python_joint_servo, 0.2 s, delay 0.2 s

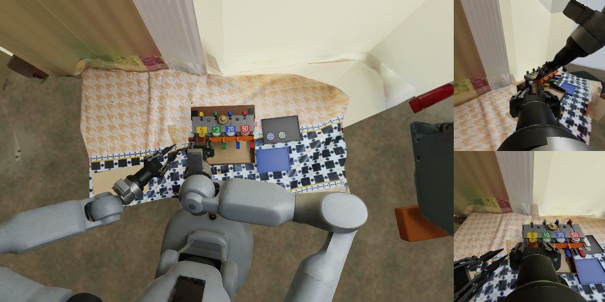R joints 14 74 -70 109 125 -2 77, 496 75 186, 64 14 -76, 21 -98 0, 32. L joints -29 -10 119 -127 -64 -20 -24, 435 157 190, 78 -52 -35, -55 -83 0, 23. Camera 364 -40 1082, 10 2 -99, 18 -98 0
right.servo_j([0.241, 1.291, -1.228, 1.899, 2.186, -0.028, 1.350])
right.gripper.move(0.032)
left.servo_j([-0.507, -0.175, 2.071, -2.219, -1.120, -0.355, -0.415])
left.gripper.move(0.023)

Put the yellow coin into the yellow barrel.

right.servo_j([0.288, 1.293, -1.279, 1.945, 2.213, 0.035, 1.350])
right.gripper.move(0.031)
left.gripper.move(0.022)
